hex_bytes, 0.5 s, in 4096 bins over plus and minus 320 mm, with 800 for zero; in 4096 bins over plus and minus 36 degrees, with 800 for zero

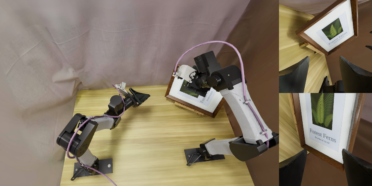R 283 612 403, -2 85 52, 40 -47 79, 63. L 18 747 417, 75 5 66, 25 -94 -22, 54. Camera 917, -2 86 51, 100 3 0

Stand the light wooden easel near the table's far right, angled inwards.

done
